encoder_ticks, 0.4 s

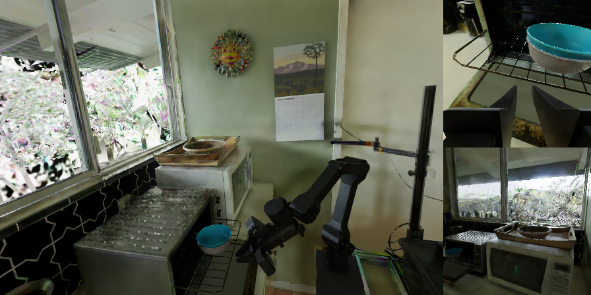R joints 48 73 37 4 21 13, 293 231 150, 80 34 -50, 39 -92 0, 20. Camera 103 763 624, 38 -90 -22, -93 -37 -7
2591,2879,2466,2091,2287,2195,20

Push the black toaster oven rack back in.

2558,2930,2486,2126,2261,2175,20
